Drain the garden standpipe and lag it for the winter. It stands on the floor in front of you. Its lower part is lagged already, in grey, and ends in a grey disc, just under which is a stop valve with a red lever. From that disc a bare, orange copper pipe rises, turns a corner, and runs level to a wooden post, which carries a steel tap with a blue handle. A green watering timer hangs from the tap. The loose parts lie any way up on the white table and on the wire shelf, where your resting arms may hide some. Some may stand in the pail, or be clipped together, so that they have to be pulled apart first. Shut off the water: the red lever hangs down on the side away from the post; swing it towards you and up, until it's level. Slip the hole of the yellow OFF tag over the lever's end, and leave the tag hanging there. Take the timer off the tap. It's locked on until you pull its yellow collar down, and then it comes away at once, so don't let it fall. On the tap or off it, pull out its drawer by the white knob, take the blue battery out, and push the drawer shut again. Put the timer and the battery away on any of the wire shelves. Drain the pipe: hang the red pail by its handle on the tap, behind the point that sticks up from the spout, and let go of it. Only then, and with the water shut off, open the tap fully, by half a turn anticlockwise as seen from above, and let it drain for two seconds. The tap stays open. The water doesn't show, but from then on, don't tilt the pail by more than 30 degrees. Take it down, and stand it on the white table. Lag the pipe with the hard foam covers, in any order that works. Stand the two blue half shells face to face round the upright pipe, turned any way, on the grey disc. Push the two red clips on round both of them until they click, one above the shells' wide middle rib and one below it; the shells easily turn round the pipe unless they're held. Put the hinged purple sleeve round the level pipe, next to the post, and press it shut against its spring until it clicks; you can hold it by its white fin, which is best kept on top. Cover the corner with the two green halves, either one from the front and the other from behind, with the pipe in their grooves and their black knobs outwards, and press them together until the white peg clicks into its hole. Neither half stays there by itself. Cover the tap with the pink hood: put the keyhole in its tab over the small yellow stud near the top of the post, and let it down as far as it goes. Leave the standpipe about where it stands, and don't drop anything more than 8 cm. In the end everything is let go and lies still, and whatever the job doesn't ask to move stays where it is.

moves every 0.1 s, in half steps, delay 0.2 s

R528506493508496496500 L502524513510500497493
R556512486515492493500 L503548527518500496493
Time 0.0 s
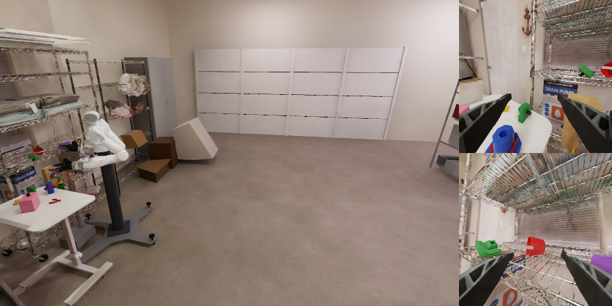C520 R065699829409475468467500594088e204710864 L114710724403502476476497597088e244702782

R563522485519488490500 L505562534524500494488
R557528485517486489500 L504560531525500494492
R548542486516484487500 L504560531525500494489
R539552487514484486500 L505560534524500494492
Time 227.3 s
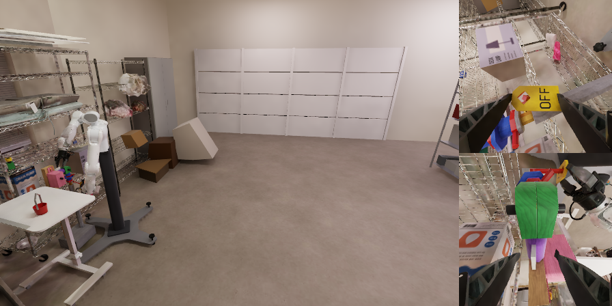C520 R083737788496585447598492481066e099633883 L112798807430524567497593464083e192715739

L448468509505496508490
L450464509505496508490
L452462508505496510490
L459462508505496510490
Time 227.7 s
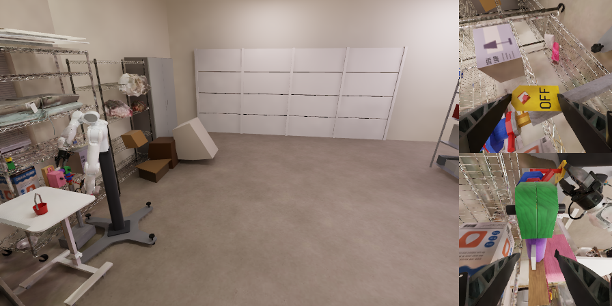C520 R083737788496585447598492481066e099633883 L111799807431525568498593463083e191716740

L500500500500500500490
L500500500500500500490
L504494499
L504494499
hold
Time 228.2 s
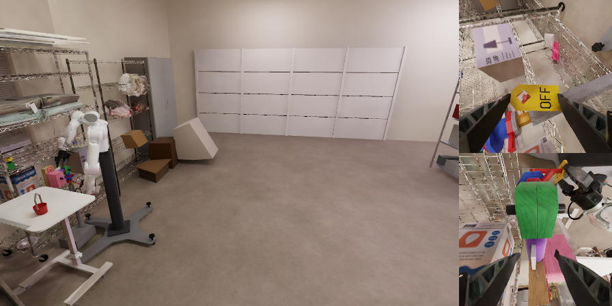C520 R083737788496585447598492481066e099633883 L110798807430525567497593463083e190716740

hold
hold
L502496501504498495490
L503494499505498491490
L504494499506498489490
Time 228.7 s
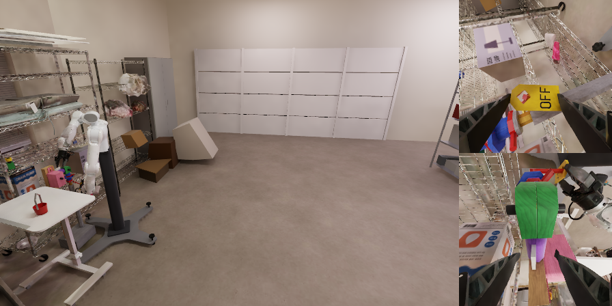C520 R083737788496585447598492481066e099633883 L111798807430525567498593464083e191715739

L503492499506498489490
L502492501506498489490
L500490500508498490490
L500490500508498490490
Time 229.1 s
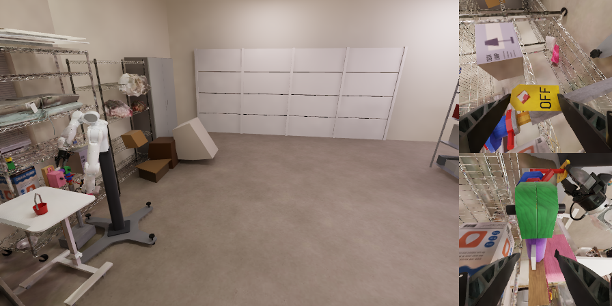C520 R083737788496585447598492481066e099633883 L112797807432528567505594467083e193714737

L501490498506496489490
L501490498506496489490
L501490498506498489490
L500492500506498489490
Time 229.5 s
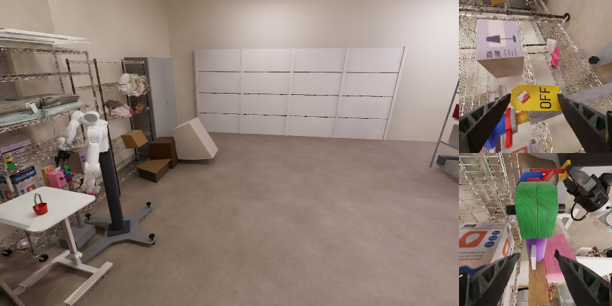C520 R083737788496585447598492481066e099633883 L113796807433530568515595472083e195713734

L500490500505496491490
L500490500507496492490
L500490500508496490490
L498490499506496489490
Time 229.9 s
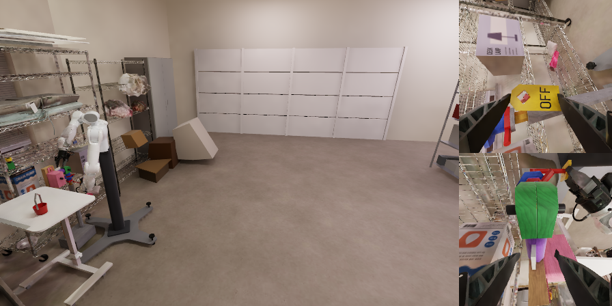C520 R083737788496585447598492481066e099633883 L113794807434532568522595477083e196712732

L498490499506496489490
L498490499506496489490
L497488501505496491490
L497488501505496491490
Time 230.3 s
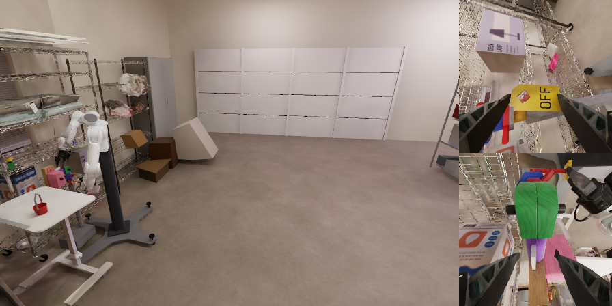C520 R083737788496585447598492481066e099633883 L114793807435535567531593481083e198711730

L499488502506496489490
L497492501504498495490
L498494499
L498496499
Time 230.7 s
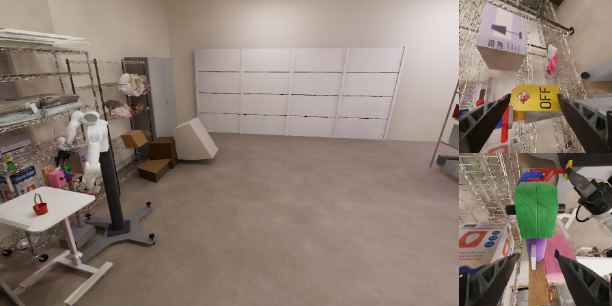C520 R083737788496585447598492481066e099633883 L114792807436537567537592484083e199711729

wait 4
L500502500503502503490
L502506501504502506490
L501512498
L500512500
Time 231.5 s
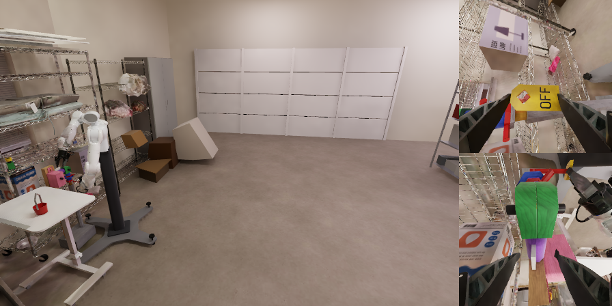C520 R083737788496585447598492481066e099633883 L114791807435534568534593486083e198711730

L499512502
L497510503
L497510501
L497508503
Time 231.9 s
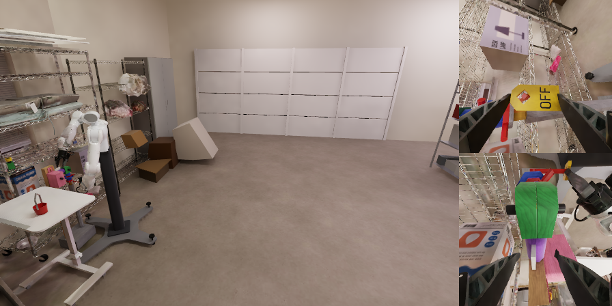C520 R083737788496585447598492481066e099633883 L113793807435533568534593487083e197712731

L497508503
L495508502
L495508502
L495506502
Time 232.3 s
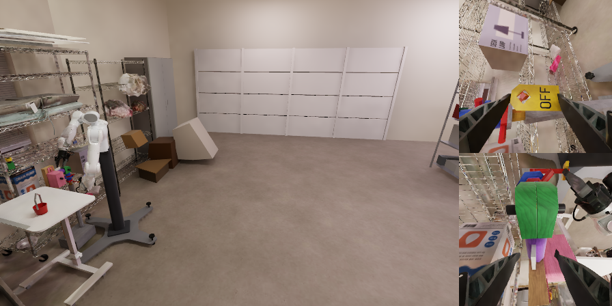C520 R083737788496585447598492481066e099633883 L112793807435533568534593486083e196712732

L497504503
L499504502
L502504501
L502506501
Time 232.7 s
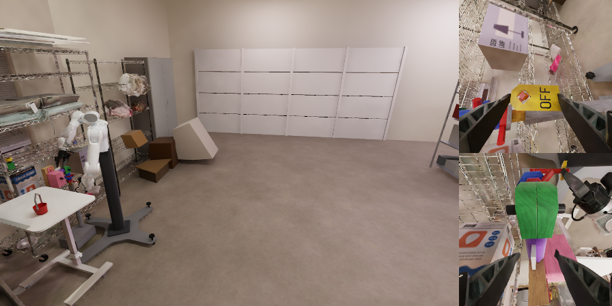C520 R083737788496585447598492481066e099633883 L111793808435533568533593486083e196713732

L502506501
hold
hold
hold
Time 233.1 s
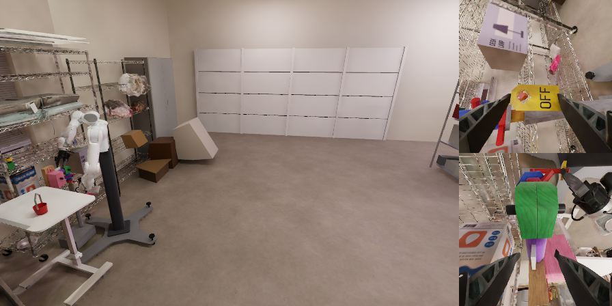C520 R083737788496585447598492481066e099633883 L111794808435534568534593486083e195713733

L493500502
L489500502499498497490
L489500500
L489498502
L484498503
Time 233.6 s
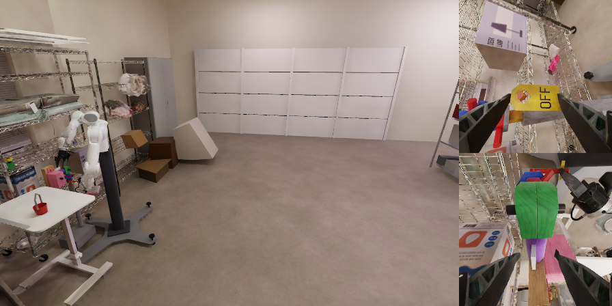C520 R083737788496585447598492481066e099633883 L110795808435535568535592486083e195713733

L487500500
L487502500
L487502500
L489500500
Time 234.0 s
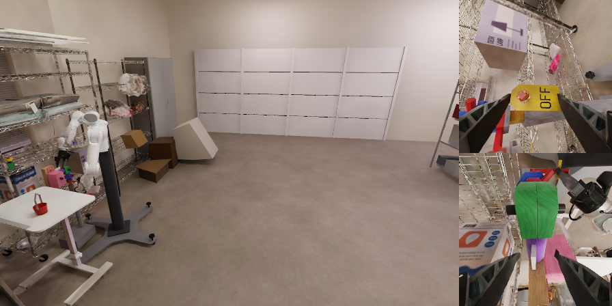C520 R083737788496585447598492481066e099633883 L107795809435535568535592486083e193713734

L496500499
hold
hold
L499500497501498498514
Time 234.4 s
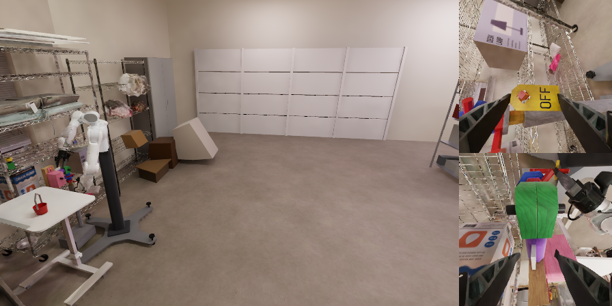C520 R083737788496585447598492481066e099633883 L106795809435535568535593486083e192713735

L497498497501498498506
L501498496500500500505
L505502493
L509500488
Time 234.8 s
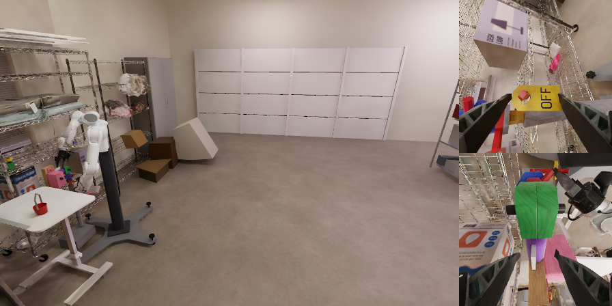C520 R083737788496585447598492481066e099633883 L106794809435535567536592486087e193713734

L514498486
L520494482
L522488480
L527486474
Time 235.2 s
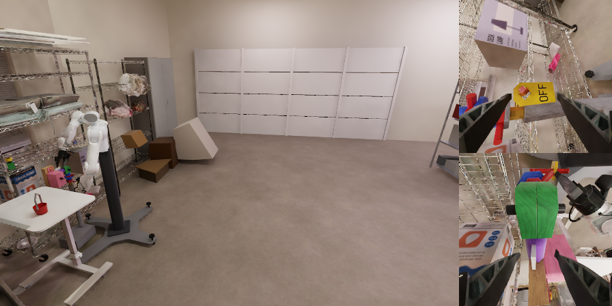C520 R083737788496585447598492481066e099633883 L108794806435535567536592486087e195712732

L527486472
L522486474
L512490485
L511494487
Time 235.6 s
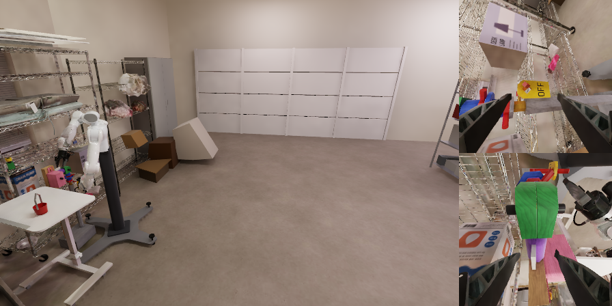C520 R083737788496585447598492481066e099633883 L114791801435535567536592486087e199709727

L511494487
L512494485
L509492488
L509494486
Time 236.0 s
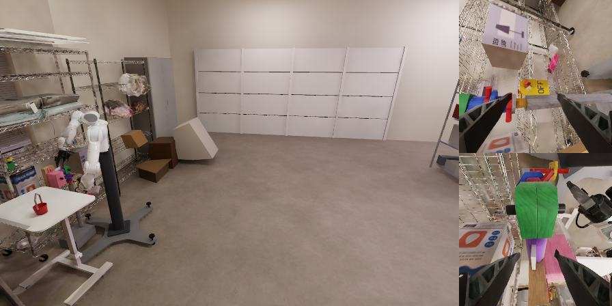C520 R083737788496585447598492481066e099633883 L116790799435535568536592486087e201708724

L509494486
L510496489
L507496492
L502498494
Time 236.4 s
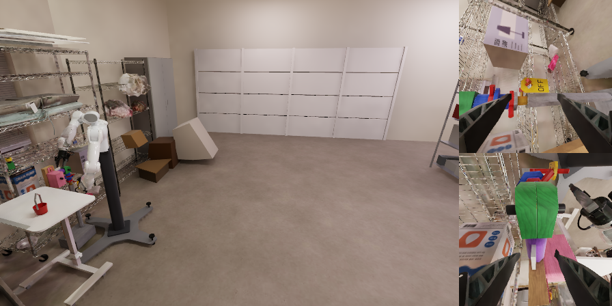C520 R083737788496585447598492481066e099633883 L118789797435535567536592486087e202706723

hold
hold
hold
hold
